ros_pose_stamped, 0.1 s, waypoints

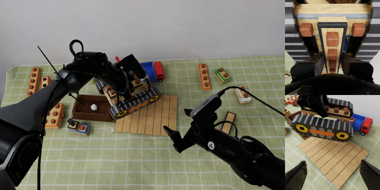R 273 -73 163, 65 56 -51, 66 -76 0, 77. L 421 81 128, 30 -30 -91, 86 50 12, 31. Camera 13 -3 711, 54 5 -84, 1 -100 -5
right_pose: {position: {x: 0.2728, y: -0.0731, z: 0.1628}, orientation: {x: -0.813, y: -0.304, z: -0.466, w: 0.173}}
right_gripper: {position: 0.0770}
left_pose: {position: {x: 0.4211, y: 0.0811, z: 0.1283}, orientation: {x: 0.496, y: 0.841, z: -0.054, w: 0.210}}
left_gripper: {position: 0.0310}

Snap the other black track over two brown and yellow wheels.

right_pose: {position: {x: 0.2732, y: -0.0732, z: 0.1619}, orientation: {x: -0.816, y: -0.299, z: -0.465, w: 0.170}}
right_gripper: {position: 0.0773}
left_pose: {position: {x: 0.4039, y: 0.0561, z: 0.1154}, orientation: {x: 0.589, y: 0.780, z: -0.111, w: 0.180}}
left_gripper: {position: 0.0177}
